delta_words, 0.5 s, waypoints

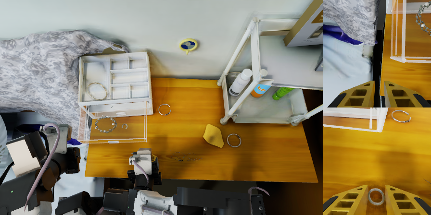R -48 751 97, 6 58 82, 99 -13 2, 19. L -275 653 100, -3 89 45, 100 -1 8, 10. Camera 776, 0 94 35, 100 0 0

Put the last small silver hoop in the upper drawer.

R left 19 up 33 away 2 tipaway 5 tipleft 6 close 2 L left 1 tipaway 0 open 1
